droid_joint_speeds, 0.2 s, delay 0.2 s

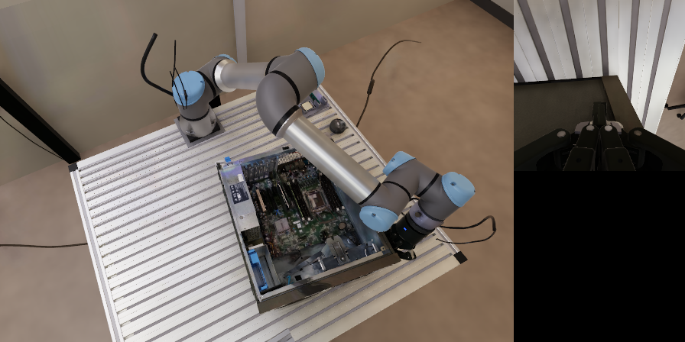R joints 109 -32 43 -101 -113 118, 792 293 85, 12 -37 -92, 97 -14 18, 0. Camera 769 -145 997, -41 22 -89, 48 88 0

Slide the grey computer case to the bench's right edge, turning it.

[-0.05, 0.00, -0.01, 0.00, -0.01, 0.03, 1.00]
